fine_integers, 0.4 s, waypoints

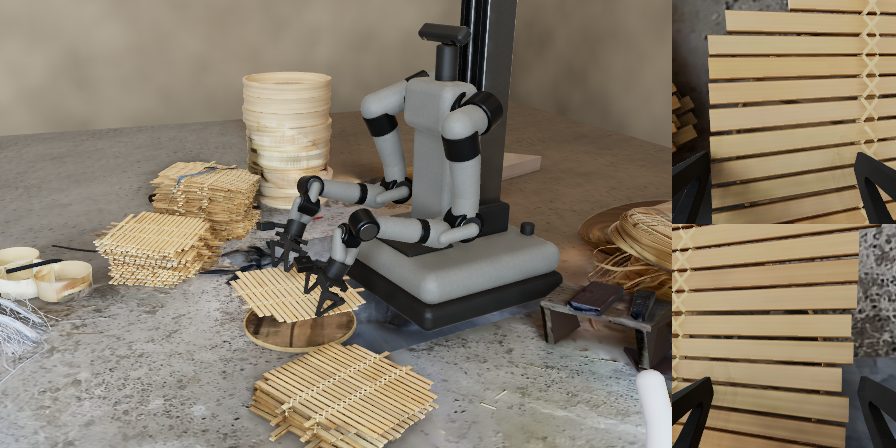R 445 -175 122, 49 17 -86, -4 -97 -22, 90. L 474 75 125, 45 -27 -85, -15 -96 22, 90. Base. Camera 1200 1472 908, -46 -82 -34, -87 49 0
44543,-17476,12232,-28406,1451,-7303,9000,47369,7521,12529,27994,-1397,6924,9000,0,0,0

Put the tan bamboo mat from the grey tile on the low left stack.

44518,-17464,12207,-28428,1433,-7298,8927,47336,7486,12448,27975,-1410,6913,8913,1335,677,397
